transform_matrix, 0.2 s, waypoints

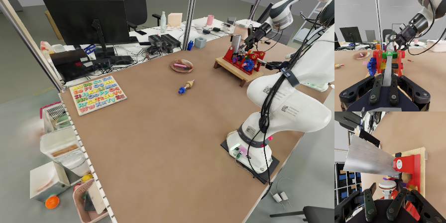R 463 -99 182, 17 70 -69, -7 -69 -72, 72. L 256 -75 174, 94 -11 -32, -11 -99 1, 23. Camera 4 1086 669, 47 -45 -76, -62 -78 7
right matrix: 0.982 -0.075 0.171 0.463 -0.175 -0.690 0.702 -0.099 0.065 -0.720 -0.691 0.182; gripper: 0.072
left matrix: 0.315 -0.109 0.943 0.256 -0.026 -0.994 -0.106 -0.075 0.949 0.009 -0.316 0.174; gripper: 0.023

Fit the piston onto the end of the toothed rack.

right matrix: 0.982 -0.071 0.174 0.462 -0.175 -0.686 0.707 -0.100 0.069 -0.724 -0.686 0.182; gripper: 0.031
left gripper: 0.000
